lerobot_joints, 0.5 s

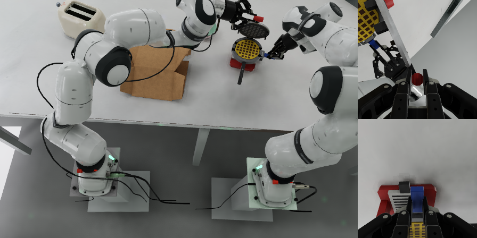R joints 2 -4 -8 -135 31 129 78, 506 -372 96, 9 38 -92, -97 24 0, 18. L joints -31 29 -25 -86 -65 158 -44, 560 -247 267, 19 -89 -41, 72 -16 67, 21. Camera -313 19 1129, 41 2 -91, 6 -100 1
{"right_j1.pos": 2.3, "right_j2.pos": -4.2, "right_j3.pos": -8.4, "right_j4.pos": -134.9, "right_j5.pos": 30.7, "right_j6.pos": 129.4, "right_j7.pos": 78.5, "right_grip.pos": 20, "left_j1.pos": -30.7, "left_j2.pos": 29.1, "left_j3.pos": -25.1, "left_j4.pos": -85.7, "left_j5.pos": -65.1, "left_j6.pos": 157.9, "left_j7.pos": -44.3, "left_grip.pos": 23}

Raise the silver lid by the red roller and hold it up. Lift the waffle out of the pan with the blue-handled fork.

{"right_j1.pos": 1.9, "right_j2.pos": -4.8, "right_j3.pos": -9.1, "right_j4.pos": -132.3, "right_j5.pos": 30.5, "right_j6.pos": 125.3, "right_j7.pos": 78.0, "right_grip.pos": 0, "left_j1.pos": -30.7, "left_j2.pos": 29.1, "left_j3.pos": -25.1, "left_j4.pos": -85.7, "left_j5.pos": -65.1, "left_j6.pos": 157.9, "left_j7.pos": -44.3, "left_grip.pos": 0}
